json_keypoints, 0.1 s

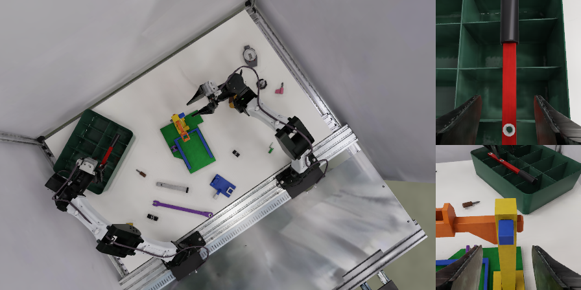R 448 -64 240, 15 99 1, 99 -15 -1, 45. L 502 362 125, 44 -76 -48, -88 -48 -5, 44. Camera 205 -15 1425, 6 -4 -100, -56 -83 0
{"right": {"points": [429.7, -182.5, 238.4, 415.8, -59.0, 240.5, 479.8, -68.7, 239.5]}, "left": {"points": [449.2, 452.9, 181.8, 474.0, 346.4, 123.0, 530.1, 376.9, 126.1]}}

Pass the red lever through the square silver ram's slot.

{"right": {"points": [429.9, -182.5, 238.5, 416.0, -59.1, 240.5, 479.6, -68.6, 239.5]}, "left": {"points": [454.6, 440.7, 161.8, 477.3, 333.5, 103.4, 533.1, 363.9, 103.9]}}
